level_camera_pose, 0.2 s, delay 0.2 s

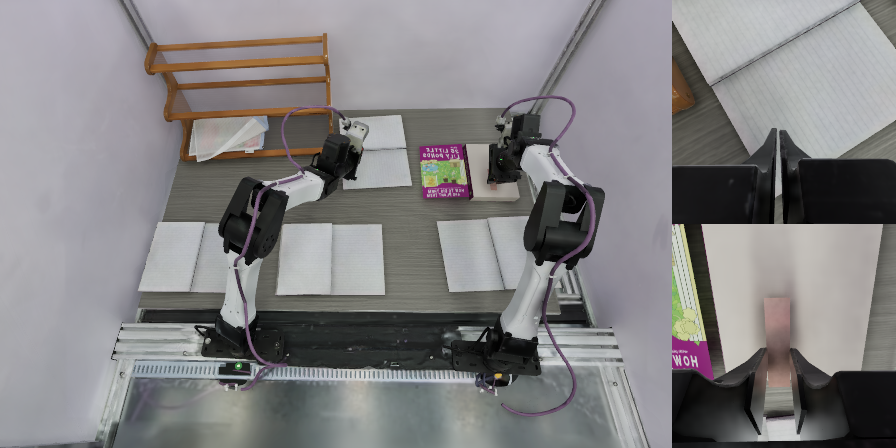R 415 893 616, 2 87 49, 100 1 -6, 17. L 16 877 673, 42 50 76, 87 0 -49, 0. Camera 949, -4 88 47, 100 5 0
R604723404502587549600501494017 L504719418542550576587500451000

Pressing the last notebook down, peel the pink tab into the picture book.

R604725402503586552600500494011
